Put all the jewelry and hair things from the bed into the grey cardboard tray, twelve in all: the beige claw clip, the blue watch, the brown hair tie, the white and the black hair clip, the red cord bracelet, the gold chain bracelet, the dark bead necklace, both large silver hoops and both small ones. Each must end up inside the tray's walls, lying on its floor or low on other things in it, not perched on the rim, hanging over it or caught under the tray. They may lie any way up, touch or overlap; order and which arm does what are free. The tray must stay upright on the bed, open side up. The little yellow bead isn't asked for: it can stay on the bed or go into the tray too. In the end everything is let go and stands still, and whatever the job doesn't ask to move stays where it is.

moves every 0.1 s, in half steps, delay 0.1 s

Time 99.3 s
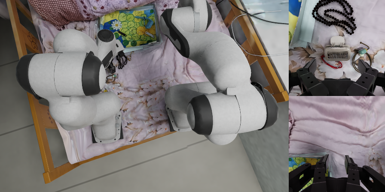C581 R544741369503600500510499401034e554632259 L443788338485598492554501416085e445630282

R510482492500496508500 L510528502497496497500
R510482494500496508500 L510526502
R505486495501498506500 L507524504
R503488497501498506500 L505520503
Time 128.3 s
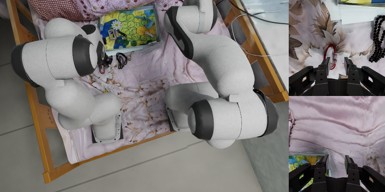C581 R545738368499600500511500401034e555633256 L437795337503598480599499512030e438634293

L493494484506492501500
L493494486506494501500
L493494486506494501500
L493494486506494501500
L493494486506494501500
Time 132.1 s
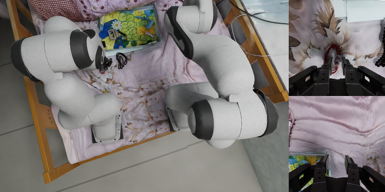C581 R545738368499600500511500401034e555633256 L436799336504598482599499515020e436636298

hold
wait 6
L500496500502500500480
L500496500502500500480
L500496500502500500481
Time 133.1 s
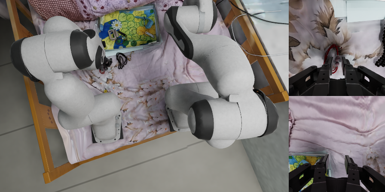C581 R545738368499600500511500401034e555633256 L437799336504598482599499515014e436636298

L497494495500498500491
L497494493500498500491
L499494494500500500491
L499494494
L499494494
L499494494
L499494494
L499494494
L499494494
L499494494
L499494494
L499494494
L499494496
L499494496
L499494496
L499494496
L498494498
L498494500
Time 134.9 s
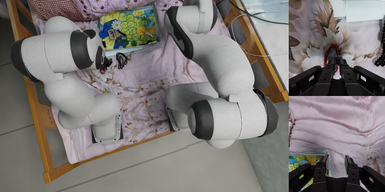C581 R545738368499600500511500401034e555633256 L437799335503598482599499515009e436636298

L500494502
L499496504
hold
hold
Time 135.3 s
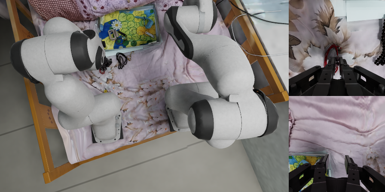C581 R545738368499600500511500401034e555633256 L437799335503598483599499515009e436635297

hold
L502476498
L503452497
L502410498
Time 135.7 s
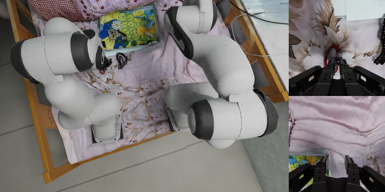C581 R545738368499600500511500401034e555633256 L437798335504598482599499515009e437634294

L500378498
L505356507
L511346515505500505491
L529358535507500506491
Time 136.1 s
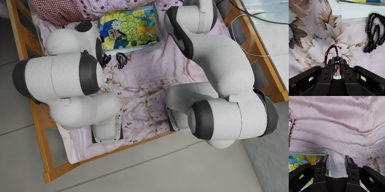C581 R545738368499600500511500401034e555633256 L438782336505598480599498516009e445630277

L549374558505500503491
L561410575
L565440584
L565466586
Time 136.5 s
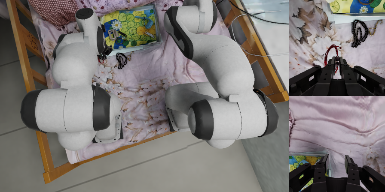C581 R545738368499600500511500401034e555633256 L443763342503599483599499514009e452629259

L567488587
L568504591496496499491
L569516593495496497491
L568530597493496496491
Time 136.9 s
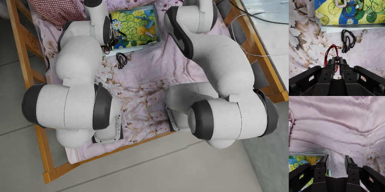C581 R545738368499600500511500401034e555633256 L452757352502599486599500513009e452629262

L566538599492494498491
L564544600494496501491
L559554601494496501491
L557564601
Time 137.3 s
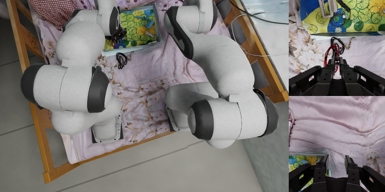C581 R545738368499600500511500401034e555633256 L461758362504599484599498514009e449629274

L555570600
L552584598
L549594593
L548598589
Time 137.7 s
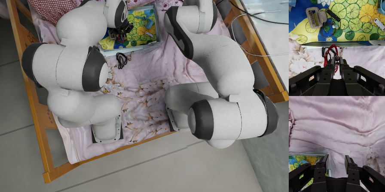C581 R545738368499600500511500401034e555633256 L469764372504598483599498514009e446632289

L540610579
L532616569
L523618561
L513598550501496504491
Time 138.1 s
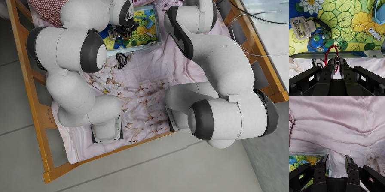C581 R545738368499600500511500401034e555633256 L475775379505598482599497514009e444638303

L505590542501496504491
L500582537503496507491
L497576532503496507491
L497572530503498507491
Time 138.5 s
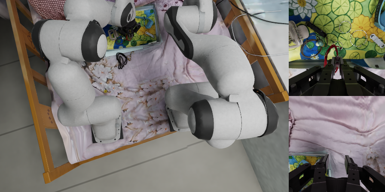C581 R545738368499600500511500401034e555633256 L477784382506598481599497514009e443643311

L500568529503498505491
L498564526503498505491
L498562526503496505491
L496560526503496507491
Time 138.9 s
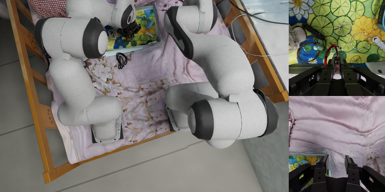C581 R545738368499600500511500401034e555633256 L477788382506598481599497514009e443645314

L496560526503496507491
L498558526503498507491
L498554526503498505491
L497548524505498505491
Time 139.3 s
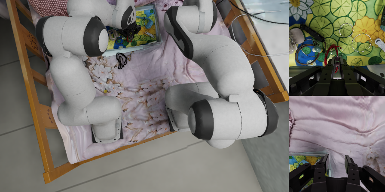C581 R545738368499600500511500401034e555633256 L477791383506598481599497514009e443647316

L497544524505498507491
L495542523503498507491
L495540521503498507491
L495540521503498507491
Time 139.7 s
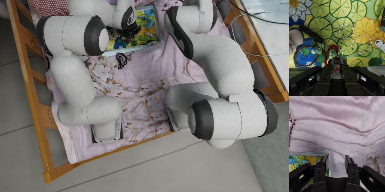C581 R545738368499600500511500401034e555633256 L477792383505598481599497514009e444648317

L498538518
L500532510
L501522504
L500510500
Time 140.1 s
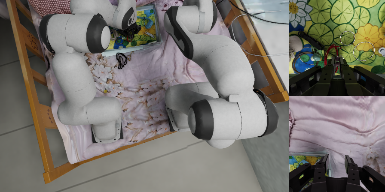C581 R545738368499600500511500401034e555633256 L477796386503598482599500515009e444650320

hold
L498490500
L498488498
L498490498
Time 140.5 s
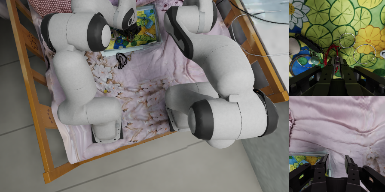C581 R545738368499600500511500401034e555633256 L477798386503598482599500515009e444652322

L497490495
L497490493
L497490493
L497492493
L497492493
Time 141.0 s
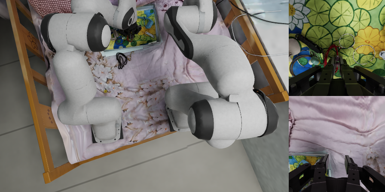C581 R545738368499600500511500401034e555633256 L477797387503598483599499515009e444652322

L498496491
L498498489
L498500489
L500500492
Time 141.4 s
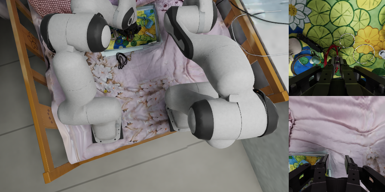C581 R545738368499600500511500401034e555633256 L477797386503598483599500515009e444651321

hold
hold
hold
hold
L502498502500498498525
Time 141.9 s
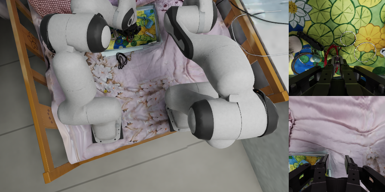C581 R545738368499600500511500401034e555633256 L477797385503598482599500515009e444651321

L502498502500498498525
L502496502500498498525
L502494500500498498516
L501474496
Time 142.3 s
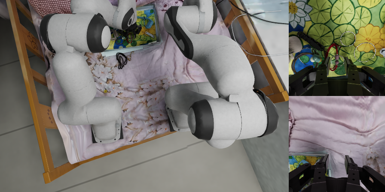C581 R545738368499600500511500401034e555633256 L477796386503598483599500515032e444650320

L500452492
L491442465
L483438439498494498500
L479448428498494498500
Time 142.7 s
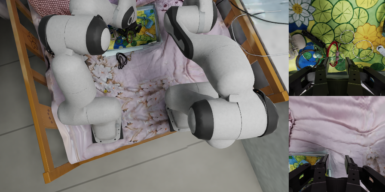C581 R545738368499600500511500401034e555633256 L476791385502599483599501515035e445647317

L473464412498494498500
L470478405499496496500
L471488408499496494500
L473498408501496494500
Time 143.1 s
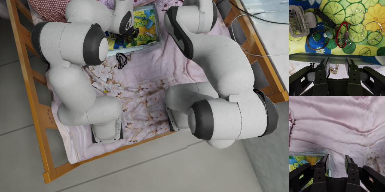C581 R545738368499600500511500401034e555633256 L472786372501598481598502519035e445640307

L473504410503496495500
L474506414505496495500
L474508414506496493500
L475510419505496495500
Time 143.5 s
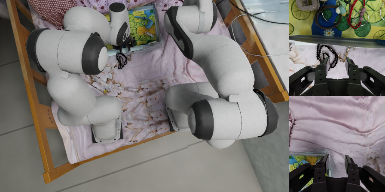C581 R545738368499600500511500401034e555633256 L468787358502598481598502522035e445636299

L475510427505498495500
L481506449505498495500
L486510462505498495500
L490512473505500495500
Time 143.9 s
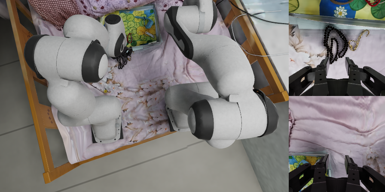C581 R545738368499600500511500401034e555633256 L465789346503598480597502524035e446634294

L493516478505500495500
L496516483505500495500
L497514487505500495500
L498512491505500495500
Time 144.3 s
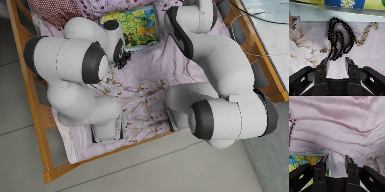C581 R545738368499600500511500401034e555633256 L463792341503598481597502525035e446634293

L497512493505500495500
L497512495503500495500
L497512495503500495500
L498510498503500495500
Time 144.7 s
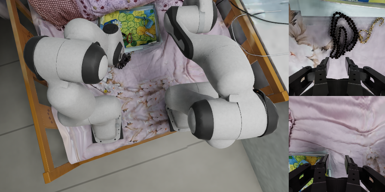C581 R545738368499600500511500401034e555633256 L462793339503598481597502525035e446634293

L501508504503500495500
L503506507503500495500
L504506511503500495500
L504506511503500495500
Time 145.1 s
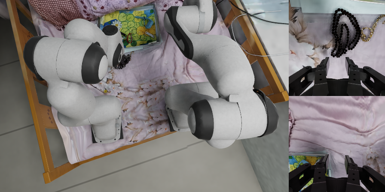C581 R545738368499600500511500401034e555633256 L462793337503598481597502525035e446634293

L504506511503500495500
L502506509
L503506505
L504506501
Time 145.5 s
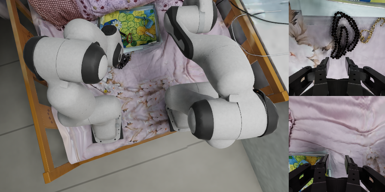C581 R545738368499600500511500401034e555633256 L461793339504598483597500525035e446634293

L504506501
L504506499
L504506501
L502504500
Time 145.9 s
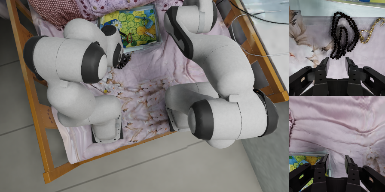C581 R545738368499600500511500401034e555633256 L462794339505598483597500525035e445634293

L502502502
hold
L501500504
L501498504
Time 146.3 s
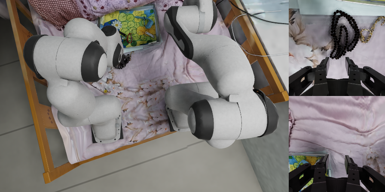C581 R545738368499600500511500401034e555633256 L462794338505598483597500525035e445634294

L501498504
L501498504
hold
hold
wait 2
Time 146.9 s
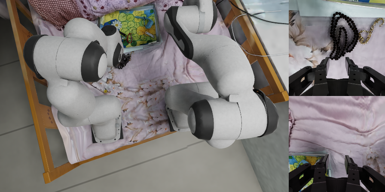C581 R545738368499600500511500401034e555633256 L462794339505598483597499525035e445634294

hold
L500504498500500500518
L501508496500502500518
L501514496500502500517
L500520498500502500506
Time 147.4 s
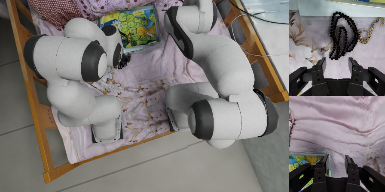C581 R545738368499600500511500401034e555633256 L462794339505598483597499525050e445634294

L500522500
L498524502
L497524503
L495520505
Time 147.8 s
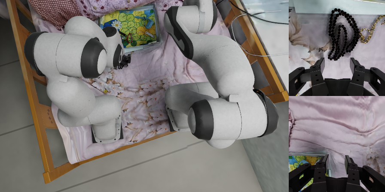C581 R545738368499600500511500401034e555633256 L463797338506598482597498525053e445635297

L495518505
L497512505
L497508505
L497504503
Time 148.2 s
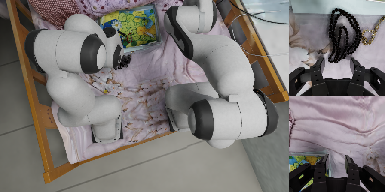C581 R545738368499600500511500401034e555633256 L462799338507598482597498525053e444637300

L497504503
L497502503
L497502503
hold
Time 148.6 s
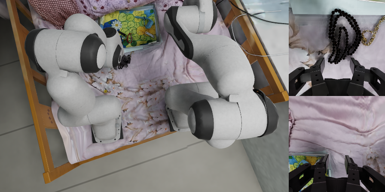C581 R545738368499600500511500401034e555633256 L462799338506598482597498525053e444637301

hold
hold
L500500500500498500460
L498500500500498500460
